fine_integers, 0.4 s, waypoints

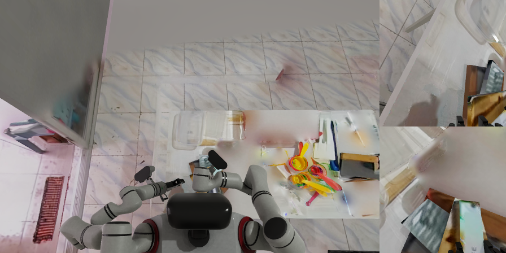R 250 -78 78, 19 -20 -96, -72 -69 0, 35. L 212 75 88, 25 -53 -81, 34 -73 59, 26. Camera 52 21 1254, 36 0 -93, -2 -100 -1
24974,-7844,7811,27677,-11844,3851,3510,21203,7466,8805,24586,5510,1810,2556

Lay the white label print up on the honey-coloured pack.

24272,-7181,6112,27575,-12048,3909,2492,21205,7459,8810,24584,5508,1812,2532
